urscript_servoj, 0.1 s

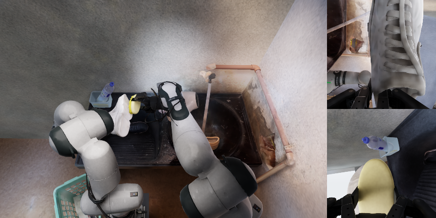R joints -43 -27 68 -136 108 121 -19, 472 168 239, 27 87 -42, -20 -37 -91, 65. L joints 4 25 36 -125 -56 42 64, 350 252 214, -18 -95 24, 14 22 96, 14. Camera -132 36 1102, 55 -2 -84, -5 -100 -1
servoj([-0.7452, -0.4755, 1.1847, -2.3753, 1.8882, 2.1197, -0.3277]) # right
rq_move(69) # right
servoj([0.0761, 0.4335, 0.6255, -2.1741, -0.9843, 0.7344, 1.1175]) # left
rq_move(216) # left

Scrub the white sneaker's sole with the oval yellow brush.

servoj([-1.1267, -0.2216, 1.5522, -2.1889, 1.7250, 2.1995, -0.3734]) # right
rq_move(184) # right
servoj([0.0770, 0.4314, 0.6256, -2.1712, -0.9764, 0.7338, 1.1244]) # left
rq_move(255) # left
